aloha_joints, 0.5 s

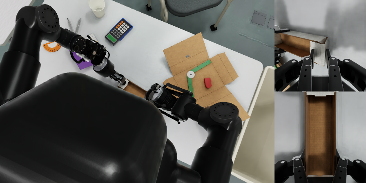R joints 55 -1 -16 70 61 -35 0, 234 -27 12, 3 28 -96, 99 -11 0, 55. L joints -74 15 46 -76 30 -11 -10, 249 105 36, -4 -54 -84, 9 84 -54, 26. Camera 89 -55 1047, 15 7 -99, 44 -90 0
[-1.294, 0.265, 0.811, -1.331, 0.532, -0.189, -0.180, 0.30, 0.963, -0.016, -0.275, 1.221, 1.057, -0.608, -0.005, 0.63]

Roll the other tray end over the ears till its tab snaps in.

[-1.437, 0.040, 0.768, -1.418, 0.265, -0.115, 0.345, 0.21, 0.963, -0.016, -0.275, 1.221, 1.057, -0.608, -0.005, 0.53]
